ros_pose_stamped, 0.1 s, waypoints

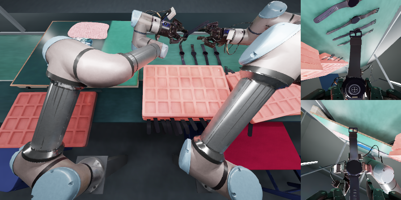R 717 -290 235, 13 99 -1, -91 12 -40, 42. L 738 -214 213, -1 -96 -29, 91 -13 40, 42. Camera 120 0 649, 40 0 -91, -1 -100 0
right_pose: {position: {x: 0.7175, y: -0.2898, z: 0.2350}, orientation: {x: -0.568, y: 0.428, z: 0.344, w: 0.614}}
right_gripper: {position: 0.0417}
left_pose: {position: {x: 0.7385, y: -0.2143, z: 0.2126}, orientation: {x: 0.679, y: 0.428, z: -0.324, w: 0.501}}
left_gripper: {position: 0.0421}

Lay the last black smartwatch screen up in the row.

right_pose: {position: {x: 0.7144, y: -0.2815, z: 0.2436}, orientation: {x: -0.561, y: 0.431, z: 0.342, w: 0.619}}
right_gripper: {position: 0.0420}
left_pose: {position: {x: 0.7386, y: -0.2141, z: 0.2124}, orientation: {x: 0.679, y: 0.431, z: -0.324, w: 0.498}}
left_gripper: {position: 0.0024}
